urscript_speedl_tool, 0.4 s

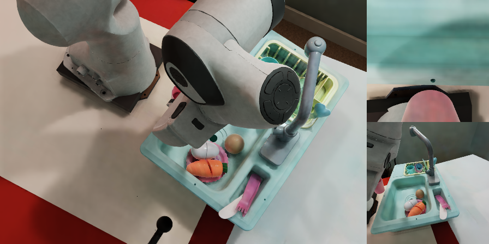R -2 639 246, -42 84 34, -60 3 -80, 40. Camera 828, 0 96 28, 100 0 0

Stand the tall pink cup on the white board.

speedl(in_tool([-0.022, 0.109, 0.044, -0.10, -0.13, -0.20]), a=5)
rq_move(131)
